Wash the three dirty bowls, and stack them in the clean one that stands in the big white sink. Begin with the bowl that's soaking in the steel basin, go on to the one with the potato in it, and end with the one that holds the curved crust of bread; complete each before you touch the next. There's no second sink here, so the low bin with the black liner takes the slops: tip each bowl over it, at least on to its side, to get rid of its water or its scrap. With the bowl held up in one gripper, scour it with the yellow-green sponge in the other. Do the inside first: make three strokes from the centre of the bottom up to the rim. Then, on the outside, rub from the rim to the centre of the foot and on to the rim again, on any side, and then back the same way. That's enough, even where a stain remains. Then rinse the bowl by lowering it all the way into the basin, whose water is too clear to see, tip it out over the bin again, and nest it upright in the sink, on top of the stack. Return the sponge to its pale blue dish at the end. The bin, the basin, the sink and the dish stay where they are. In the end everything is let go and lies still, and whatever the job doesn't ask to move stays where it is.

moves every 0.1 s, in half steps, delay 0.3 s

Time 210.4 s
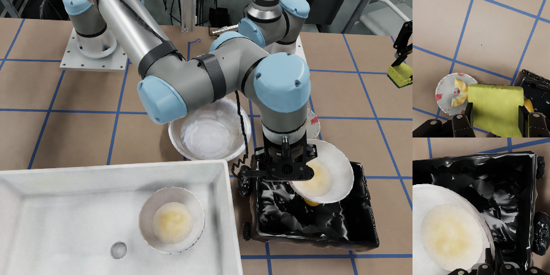C560 R557645308532595499405532507006 L619611356499600500536500407047

R512508498
R506508500
R504506500
R502506500
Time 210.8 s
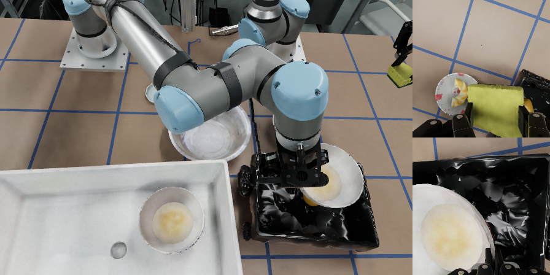C560 R561646307532595499405532506006 L619611356499600500536500407047

R502506500
R502506500
R502506500
R502506502
R500506502
R500506502
R500506502
R500506502
R502504500
hold
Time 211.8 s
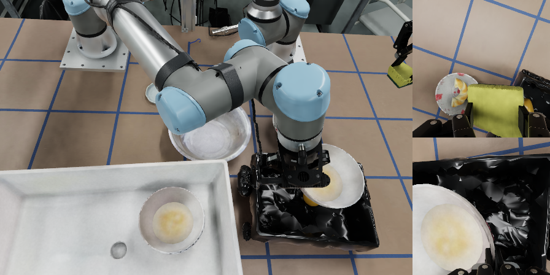C560 R561646307531595499405531506006 L619611356499600500536500407047

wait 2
R500498492488492506494
R500496484476486512494
R500494478464478518494
R498490474456474524494
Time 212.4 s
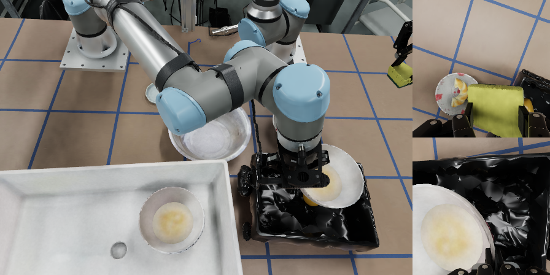C560 R562647307531595499405531506006 L619611356499600500536500407047

R498486474454472526494
R500480474450472526494
R500478474450472526494
R502476474450472526494
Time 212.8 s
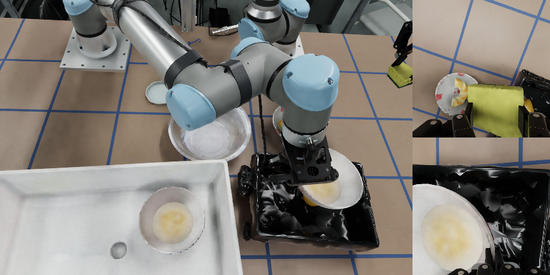C560 R562647305525596490403525495006 L619611356499600500536500407047

R504476476450472528494
R504474478450472528494
R506474480450472528494
R506472482450472528494
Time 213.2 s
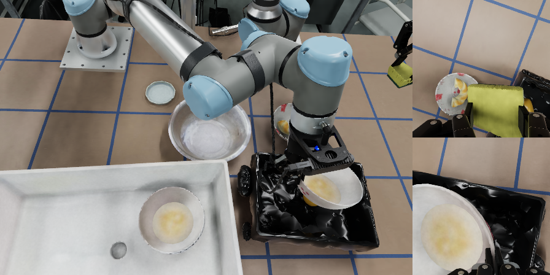C560 R562645301517595472403511480006 L619611356499600500536500407047

R508472484450472528494
R508470486450470528494
R510470488450470528494
R510470490448470527494
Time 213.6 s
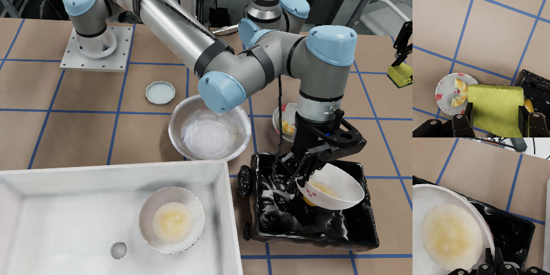C560 R562642299510589455406494468006 L619611356499600500536500407047

R512470492448472527494
R512470494448472527494
R512470496450472528494
R512470498450472528494
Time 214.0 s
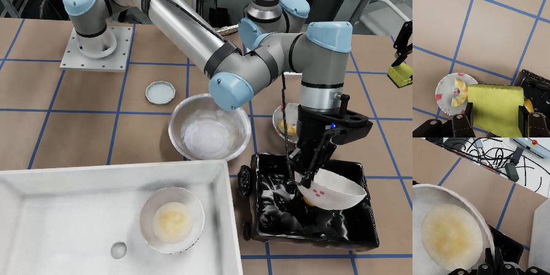C560 R564639297507578438412476459006 L619611356499600500536500407047

R514474500450472528494
R514478502450472528494
R516480504450472528494
R516480508450472528494
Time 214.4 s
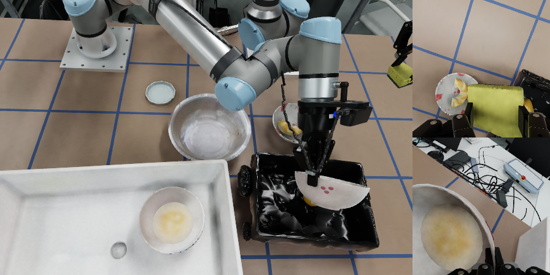C560 R566635296508564423421457456006 L619611356499600500536500407047

R516482510450472528494
R516482512450472528494
R516482514450472528494
R516484516450472528494
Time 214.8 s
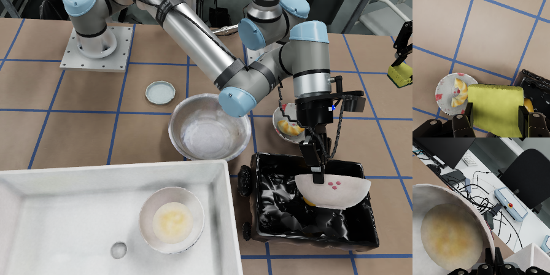C560 R568632296511548413432440458006 L619611356499600500536500407047

R514488514456476524494
R512492512464480520494
R508494510472484516494
R506498510478488512494
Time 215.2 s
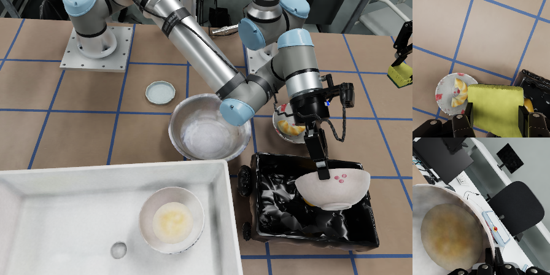C560 R570629297518530406445424465006 L619611356499600500536500407047

R506498508482490510494
R506500506484492510494
R504500504488494508494
R504502504488494508494
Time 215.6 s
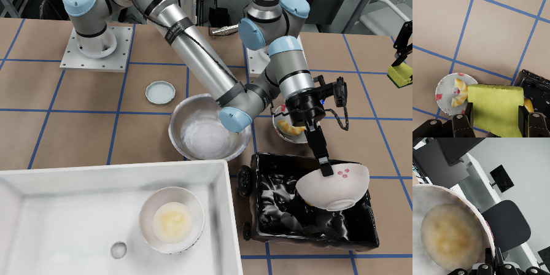C560 R571628299523519404453416472006 L619611356499600500536500407047

R504500504488494508494
R504500504488492508494
R504498506488492508494
R504498506486492508494
